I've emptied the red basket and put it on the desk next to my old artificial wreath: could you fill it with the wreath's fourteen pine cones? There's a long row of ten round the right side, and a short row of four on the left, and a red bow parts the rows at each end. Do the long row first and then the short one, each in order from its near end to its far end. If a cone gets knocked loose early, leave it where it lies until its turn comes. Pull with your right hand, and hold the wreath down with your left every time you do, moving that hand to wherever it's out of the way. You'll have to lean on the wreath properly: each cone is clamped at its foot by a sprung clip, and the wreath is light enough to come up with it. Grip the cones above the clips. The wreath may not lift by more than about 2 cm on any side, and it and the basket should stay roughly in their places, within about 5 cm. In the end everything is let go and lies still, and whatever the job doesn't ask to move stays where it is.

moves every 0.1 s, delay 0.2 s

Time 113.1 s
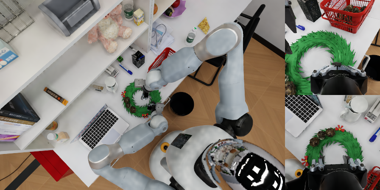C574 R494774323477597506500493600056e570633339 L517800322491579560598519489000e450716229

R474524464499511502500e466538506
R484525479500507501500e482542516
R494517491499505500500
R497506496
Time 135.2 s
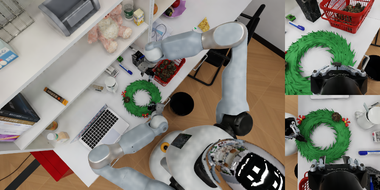C574 R501772349485599492426494567054e584646351 L518800322491579560598519489000e450716229

R452513459497501503500 L498499501
R455519460497501502500 L498499501
R456523463497500503500e455516488 L498499501
R471524475498500502500e466513490 L498499501
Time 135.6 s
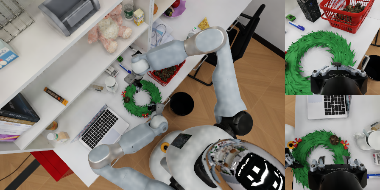C574 R482776331482598488426494567055e568650348 L518800322491579560598519489000e450716229

R485524489 L498499501
R495515498 L498499501
R499506499 L498499501
R499500502 L498499501
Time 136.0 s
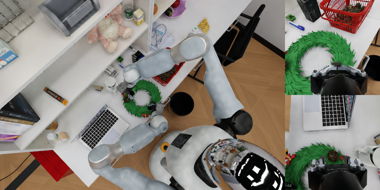C574 R472785322480597486426495568055e556655346 L518800322491579560598519489000e450716229

L498499501
L498499501
L498499501
L498499501
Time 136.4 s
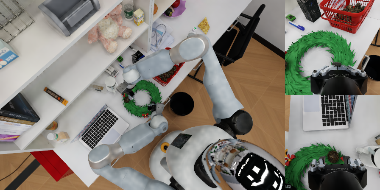C574 R471785322480597486427494568055e555657345 L518800322491579560598519489000e450716229

L498499501
L498499501
L498499501
L498499501
L498499501
L498499501
R500506500 L498500501
R500512500 L498502500
R502519499 L498503499
R502522499 L498505499
R502521500 L498506498
R502518500 L498508497
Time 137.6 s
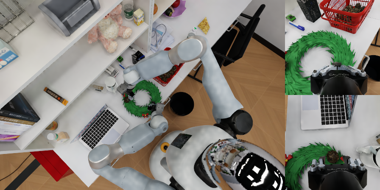C574 R471790322479597486427494568055e554659346 L518800322491579561598519489000e450716229

R501511500499500500463 L498507497
R501505499499500500463 L498507496
R501501500500500500472 L498507496
R501500500500500500482 L498507496
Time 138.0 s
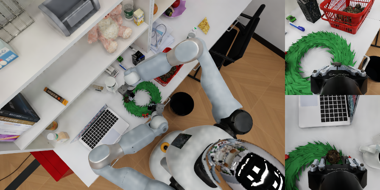C574 R472795322479597485427495568041e552663346 L518800322491578561598519489000e450716229

R501500500500500500482 L498507496
R501501500500500500482 L498507496
R501493500 L498507496
R500486500 L498507496
R500478500 L498507496
R500474498 L497507496
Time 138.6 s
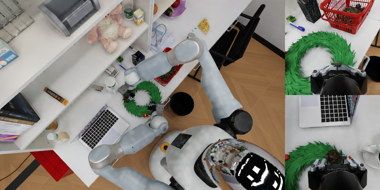C574 R472794323479597485427494568037e553662346 L518800322491578562598519489000e450716229

R508464506 L497505497
R517455514501499499490 L497503498
R532463532 L497500499
R545476540503499498490 L497498500
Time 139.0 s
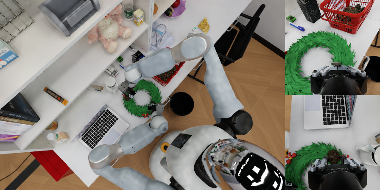C574 R474782324480597485426495567037e559655346 L518800322491578562598519489000e450716229

R555485546503499497490e540476502 L497499501
R551484544502498498490e538477499 L497499501
R552487547502499497490 L497499501
R553490547502500497490 L497499501
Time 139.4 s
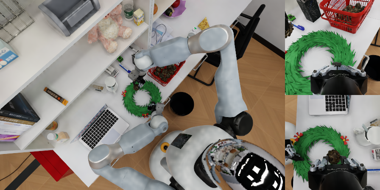C574 R491772340482598488425494565037e574644348 L518800322492579560598519489000e450716229

R553494546502500498490 L497499501
R553498546502500499490 L497499502
R553501546502500498490 L497499502
R552501547 L497499501
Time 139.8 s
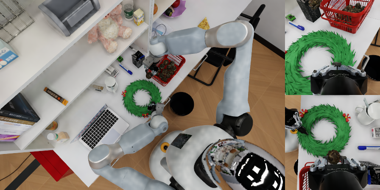C574 R512769359485598491423494564037e589640348 L518800322492579560598519489000e450716229

R551500548502500498490 L497499501
R553501549 L497499502
R540500537501500499490 L497499501
R529500527 L497499501
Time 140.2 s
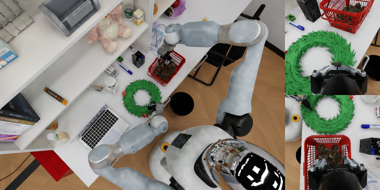C574 R533770378488599493422494562037e602642349 L518800322492579560598519489000e450716229

R512499513 L497499501
R505500505 L497499502
L497499502
L497499501
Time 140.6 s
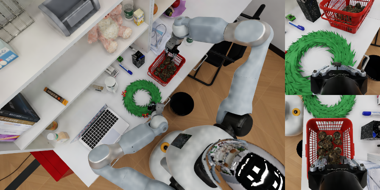C574 R543770387488599494422494563037e607643350 L518800322492579560598519489000e450716229

L497499501
L497499501
L497499502
L497499502
L497499501
L497499501
L497499501
L497499502
L497499502
R500509500 L497491501
R501518500 L497483501
R501537500 L496471500502499500514
R500550500 L493461500503499500514
R502548498 L489458493503500501540
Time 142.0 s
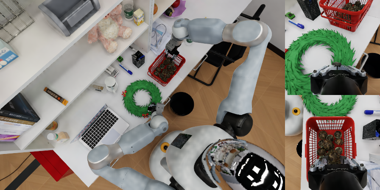C574 R543775387488599494422494563037e606646351 L518798320492581558598518489001e449714228

R500537499 L487457488504500501534
R497525501 L489465489503500501538
R498520501 L491471494503500501522e491475491
R497511501501500500514 L494481501503500501512e495481498
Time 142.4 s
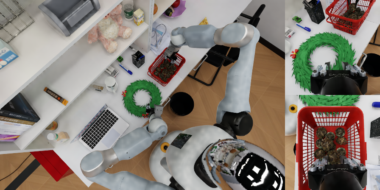C574 R544792387488599494422495563037e600653355 L515786313492581558598518489042e444708223

R497504501501500500508 L495489504503500501500
R497500501501500500506 L497494505
R498500500 L496493506
R498500500 L497494506
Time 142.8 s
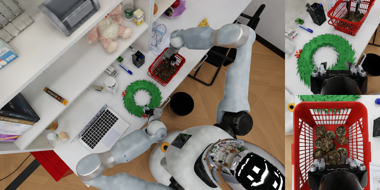C574 R544796387489599494422495563044e598656356 L513782311492580559598518489059e442703221

R498499501 L497494506
R498499501 L497495504
L498496503
L499497502
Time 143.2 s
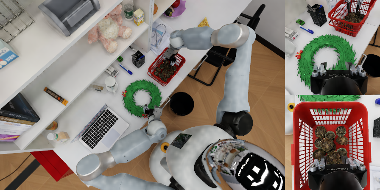C574 R544796387489599495422495563045e598656356 L513781312492580560598518489059e442702221

L500498502
hold
hold
hold
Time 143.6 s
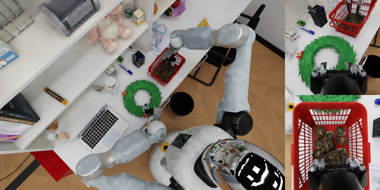C574 R544796387489599495422494563045e599655355 L513780313491579560598519490059e442702221

R500491500
R500482500
R501463500
R503450499
R501442500500500500518
R501442499500500500518
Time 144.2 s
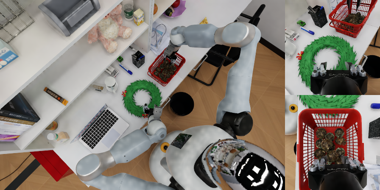C574 R543785387489599495422495562045e602650353 L513780313491579560598519490059e442702221

R501457499500501501521
R501472499500501501511
R504489498499501500506
R502497499
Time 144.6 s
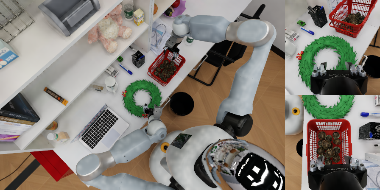C574 R543765387488599496422493562066e608641348 L513780313491579560598519490059e442702221

R503502498
R503502498
R503502498
R501501499
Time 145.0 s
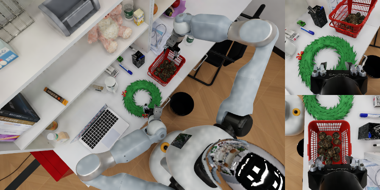C574 R543763387488599496422493563069e609640347 L513780313491579560598519490059e442702221

hold
hold
hold
hold
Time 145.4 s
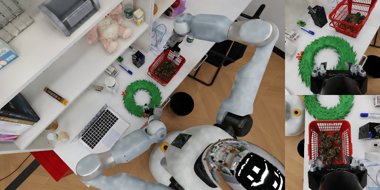C574 R543763387488599495423494563069e610640347 L513780313491579561598519490059e442702221

hold
hold
hold
hold
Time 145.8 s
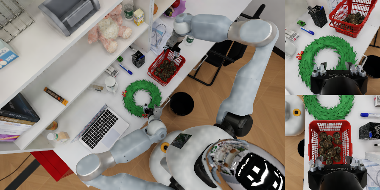C574 R544763387488599495423494563069e610640347 L513780313491579561598519490059e442702221

hold
hold
hold
hold
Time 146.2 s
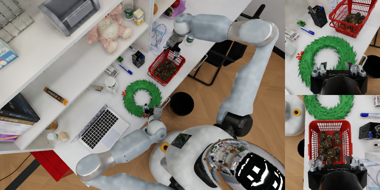C574 R544763387488599495423494563069e609640347 L513780313491579561598519490059e442702221

hold
hold
hold
hold
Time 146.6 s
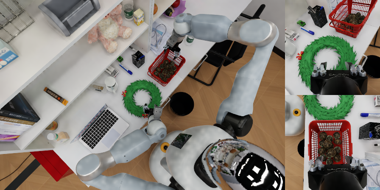C574 R544763387488599495423494563069e609640347 L513780313491579561598519490059e442702221

done
